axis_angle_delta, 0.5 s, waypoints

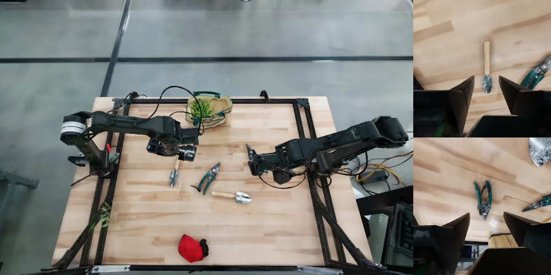R 18 -215 99, 29 16 -94, -35 94 6, 62. L 41 156 93, -1 3 -100, -22 -98 -3, 46. Camera -260 11 925, 42 1 -91, 0 -100 -1

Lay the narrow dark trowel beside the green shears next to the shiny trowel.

right position: -1.1 -0.1 -4.8; rotation: -0.58 -0.42 0.70 5.5
left position: -0.5 -0.5 -4.8; rotation: -0.07 0.14 0.99 1.3; gripper: 4.5
